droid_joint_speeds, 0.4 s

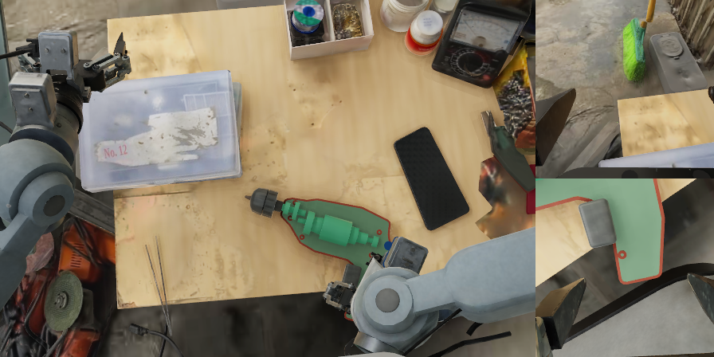R joints -2 39 -90 137 141 39 66, 131 -143 65, 0 0 -100, -52 -85 0, 85. L joints 51 -37 -1 -121 -73 34 -41, 551 216 248, 83 -12 -55, -14 -99 0, 101. Camera 139 2 1168, 19 -2 -98, -10 -99 0

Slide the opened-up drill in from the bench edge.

[-0.29, 0.01, 0.16, -0.16, -0.17, -0.08, 0.03, 0.25, 0.00, 0.00, 0.00, 0.00, 0.00, 0.00, 0.00, 0.00]
